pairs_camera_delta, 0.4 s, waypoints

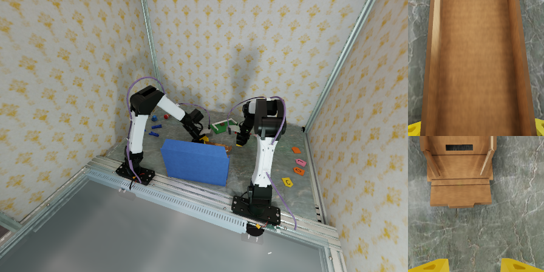R 201 37 960, -25 72 64, 19 -61 76, 31. L 12 57 1007, 62 71 34, -18 55 -82, 53. Camera 710, 0 -77 -64

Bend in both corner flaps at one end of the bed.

R: position x=+0 y=+0 z=+0 grip=+1 | L: position x=+34 y=-13 z=+2 rotation rx=+4.8 ry=+4.4 rz=-4.0 grip=-10
